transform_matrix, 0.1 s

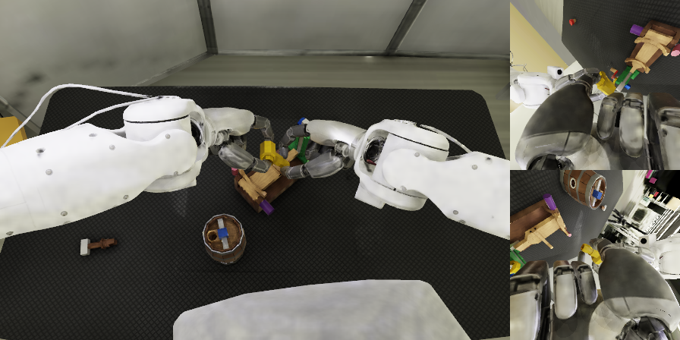R 457 2 217, -17 68 -72, -96 4 27, 23, tips -40 -81 198, -36 -108 197, -18 -77 99, 1 -78 93, 19 -85 82. L 457 36 241, -20 -52 -83, 97 1 -24, 25, tips -46 82 195, -45 116 197, -21 74 101, -1 77 95, 18 83 84. Camera 176 52 786, 42 0 -91, 1 -100 0
right matrix: -0.208 -0.963 -0.171 0.457 -0.735 0.039 0.677 0.002 -0.646 0.267 -0.715 0.217; gripper: 0.023; thumb: -0.040 -0.081 0.198; index: -0.036 -0.108 0.197; middle: -0.018 -0.077 0.099; ring: 0.001 -0.078 0.093; little: 0.019 -0.085 0.082
left matrix: -0.134 0.970 -0.201 0.457 0.852 0.009 -0.524 0.036 -0.506 -0.241 -0.828 0.241; gripper: 0.025; thumb: -0.046 0.082 0.195; index: -0.045 0.116 0.197; middle: -0.021 0.074 0.101; ring: -0.001 0.077 0.095; little: 0.018 0.083 0.084

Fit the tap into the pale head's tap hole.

right matrix: -0.208 -0.963 -0.171 0.457 -0.735 0.039 0.677 -0.001 -0.646 0.267 -0.715 0.219; gripper: 0.026
left matrix: -0.133 0.970 -0.202 0.457 0.851 0.008 -0.525 0.035 -0.507 -0.242 -0.827 0.241; gripper: 0.000; thumb: -0.046 0.081 0.196
